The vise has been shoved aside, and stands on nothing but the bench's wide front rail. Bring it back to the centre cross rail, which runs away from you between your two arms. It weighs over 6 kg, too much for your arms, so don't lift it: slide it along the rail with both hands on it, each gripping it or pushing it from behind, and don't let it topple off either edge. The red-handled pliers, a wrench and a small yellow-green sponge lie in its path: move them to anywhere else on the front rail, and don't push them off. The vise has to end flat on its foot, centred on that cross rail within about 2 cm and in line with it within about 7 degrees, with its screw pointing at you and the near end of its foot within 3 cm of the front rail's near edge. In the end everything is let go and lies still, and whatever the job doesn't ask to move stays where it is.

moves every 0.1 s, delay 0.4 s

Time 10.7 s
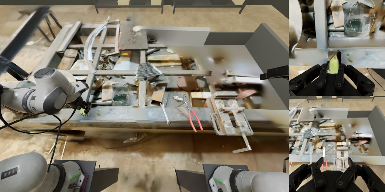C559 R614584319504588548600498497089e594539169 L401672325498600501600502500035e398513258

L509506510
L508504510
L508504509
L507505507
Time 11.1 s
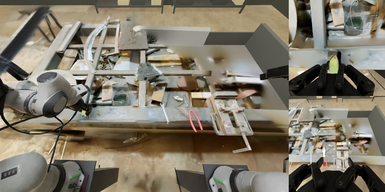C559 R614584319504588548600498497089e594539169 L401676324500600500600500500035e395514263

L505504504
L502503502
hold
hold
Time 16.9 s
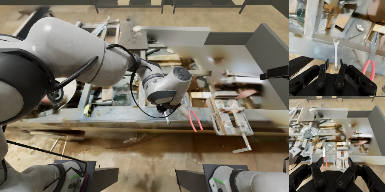C559 R614584319504588548600498497089e594539169 L530669321500600501597500523044e435539287

L502501501
L501498500
L499497500
L498497500
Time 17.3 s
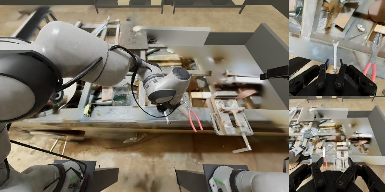C559 R614584319504588548600498497089e594539169 L530672323500600499597501524044e436541288

L497498500
L497498500
L497498500
L497498500
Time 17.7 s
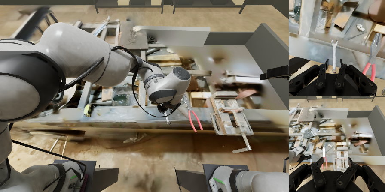C559 R614584319504588548600498497089e594539169 L531672323500600499597500524044e437542289

L497498500
L497498500
L498498499
L498498499
L497499498
L497500498
L498500498
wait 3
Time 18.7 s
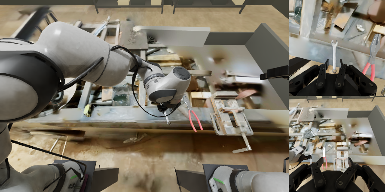C559 R614584319504588548600498497089e594539169 L531671323500600499597500524044e437541288

hold
L499506500
L498512500
L499514500
L501517500
L504518500
L506520500
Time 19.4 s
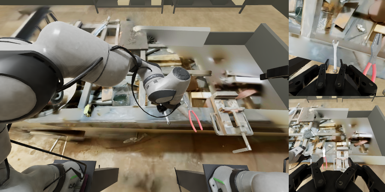C559 R614584319504588548600498497089e594539169 L529672323499600499597501524044e436541288

L508520500
L509518500
L509516500
L510513500
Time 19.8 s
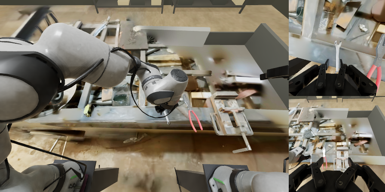C559 R614584319504588548600498497089e594539169 L527675323498600499597502524044e437541288

L510512501
L510511501
L510511501
L510512501
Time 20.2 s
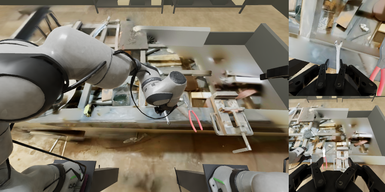C559 R614584319504588548600498497089e594539169 L527678323498600499597502524044e437543289

L510512501
L510512501
L511512501
L511509501
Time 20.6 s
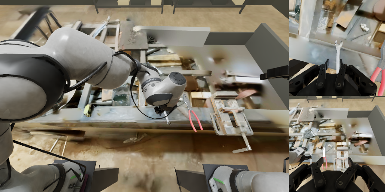C559 R614584319504588548600498497089e594539169 L527678323498600499597502524044e438543289

L511505501
L511506501500501498460
L511507501500501498460
L511507501500501498460
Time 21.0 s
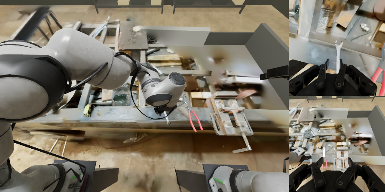C559 R614584319504588548600498497089e594539169 L527679323498600499597502524044e438543289

L510507501500501498469
L510507502500501498478
L510507502500501498487
L509507502500500498488
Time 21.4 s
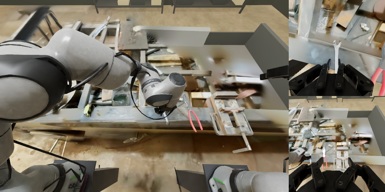C559 R614584319504588548600498497089e594539169 L527679322498600499597502524022e438543289

L508507501500500498488
L506507501
L504507500
L502507499
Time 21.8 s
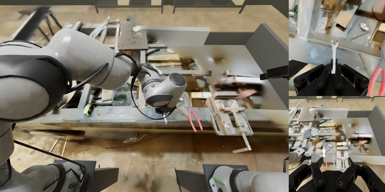C559 R614584319504588548600498497089e594539169 L528679323499600500597501523012e438544289

L501507499
L501507499
L501507499
L501506499
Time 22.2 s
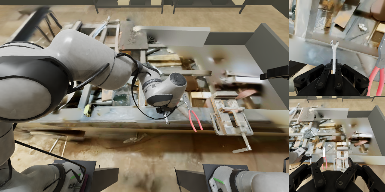C559 R614584319504588548600498497089e594539169 L529679323500600500597500523012e438544289

L501506499
L500500500
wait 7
L500491500
L499483500
L484472500500501500490
L468462501500502500490
L443463500500504500490
L420467499499506500490
L404474496499507501490
L397479493499507501490
L397481490499507501490
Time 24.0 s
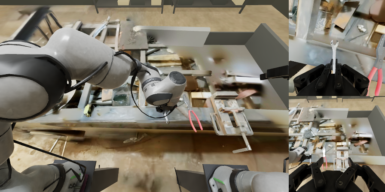C559 R614584319504588548600498497089e594539169 L526676325501600501597499522012e435541289

L398481489500507501490
L400481489500507501490
L400481489501507501490
L401482490501508502490
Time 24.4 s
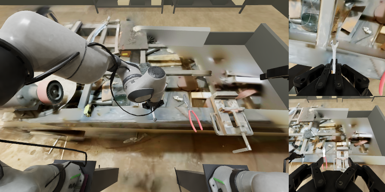C559 R614584319504588548600498497089e594539169 L502674328501600500599499517012e423531285

L401483490502508502490
L402484490502508502490
L403485490502507502490
L403486490502507502490
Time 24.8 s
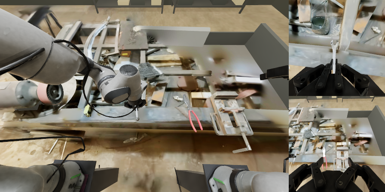C559 R614584319504588548600498497089e594539169 L476673329502600498599498511012e412523278

L404487491502507503490
L416493491502507503490
L427499491502506503490
L452505490501505502490
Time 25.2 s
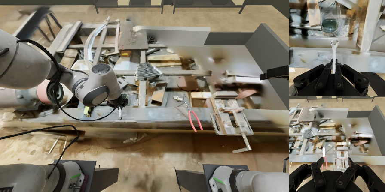C559 R614584319504588548600498497089e594539169 L450672329503600498600497506012e405517270

L472509490500503502490
L485509490500503502490
L492509492
L495509492
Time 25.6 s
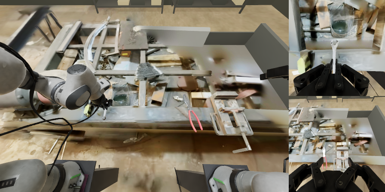C559 R614584319504588548600498497089e594539169 L429672329502600499600498501012e402515265

L496508492
L496507493
L496507494
L496504495
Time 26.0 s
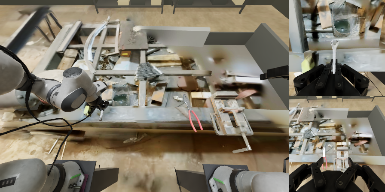C559 R614584319504588548600498497089e594539169 L427675329501600500600499498012e400516268

L497501496
L497499497
L497497498
L496496497
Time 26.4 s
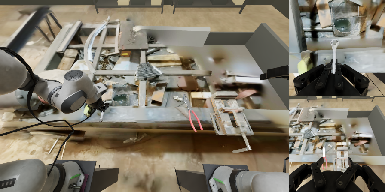C559 R614584319504588548600498497089e594539169 L426678328501600500600499498012e399517271

L496496497
L496497497
L496497497
L496497497
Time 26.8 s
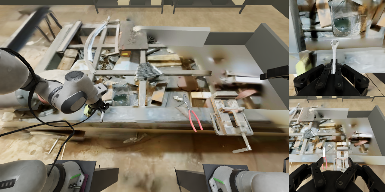C559 R614584319504588548600498497089e594539169 L427679328501600499600499498012e399518272

L496497497
L496497497
L496497497
L497497497
L498498498
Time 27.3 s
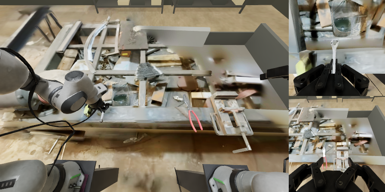C559 R614584319504588548600498497089e594539169 L427679328501600499600499499012e399517271

hold
hold
hold
L502501500
